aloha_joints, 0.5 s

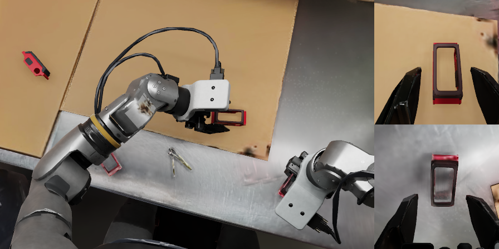R joints -59 -76 75 -17 -16 -21 65, 206 -180 43, -2 0 -100, 43 90 -1, 50. L joints -41 27 -37 9 -8 33 -54, 297 -27 27, 11 -76 -64, -99 -15 1, 49. Camera 103 4 721, 23 5 -97, 21 -98 0
[-0.709, 0.469, -0.639, 0.160, -0.143, 0.571, -0.945, 0.60, -1.034, -1.332, 1.304, -0.297, -0.279, -0.370, 1.142, 0.61]

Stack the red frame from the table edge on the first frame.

[-0.696, 0.571, -0.584, 0.038, -0.189, 0.630, -1.006, 0.61, -0.985, -1.267, 1.335, -0.241, -0.352, -0.343, 1.080, 0.19]
